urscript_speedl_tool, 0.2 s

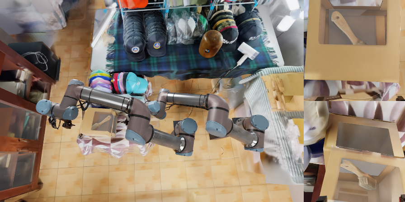R -235 1206 269, -83 55 -10, 13 0 -99, 87. L -537 1119 234, 7 100 0, -4 0 -100, 87. Camera 1456, 0 95 31, 100 0 0

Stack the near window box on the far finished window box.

speedl(in_tool([-0.001, -0.001, -0.008, 0.00, 0.00, 0.00]), a=5) # right
rq_move(1) # right
speedl(in_tool([0.001, 0.000, -0.010, 0.00, 0.00, 0.00]), a=5) # left
rq_move(1) # left
